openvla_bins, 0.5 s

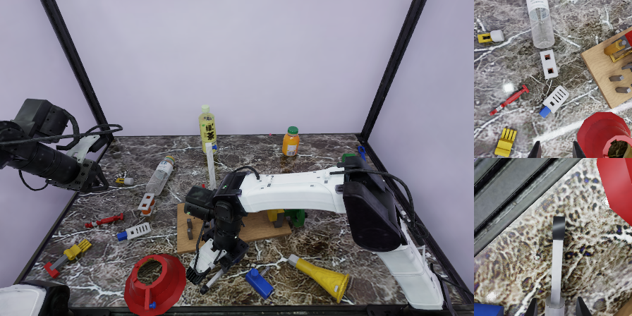R -39 272 622, -14 86 49, -75 -41 52, 30. L -333 65 593, 24 39 89, 95 11 -30, 26. Camera 653, -1 -76 -65

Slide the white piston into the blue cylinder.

127 136 133 128 128 128 83 128 128 128 128 128 128 68
